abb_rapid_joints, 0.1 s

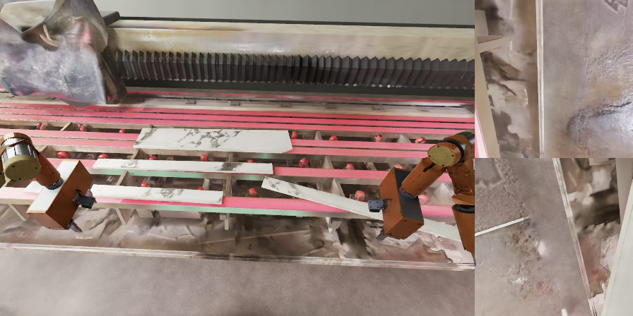R joints 151 -60 -87 -103 38 133 -46, 605 -420 86, 9 -4 -100, 94 -32 10, 84. L joints 28 60 -67 -105 -47 117 40, 633 428 85, 9 1 -100, -100 2 -9, 84. Base. Camera 253 -2 651, 74 -2 -67, -1 -100 1
T_ROB_R: MoveAbsJ [150.5,-59.7,-86.9,-103.3,38.0,133.3,-45.9], vmax, fine, tool0;
T_ROB_R: g_MoveTo 83.5;
T_ROB_L: MoveAbsJ [28.4,60.3,-67.0,-105.5,-47.5,117.4,39.9], vmax, fine, tool0;
T_ROB_L: g_MoveTo 83.7;
Set_base [0.0,0.0,0.0];

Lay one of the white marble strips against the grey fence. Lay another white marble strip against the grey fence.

Set_base [9.7,0.0,-0.1];
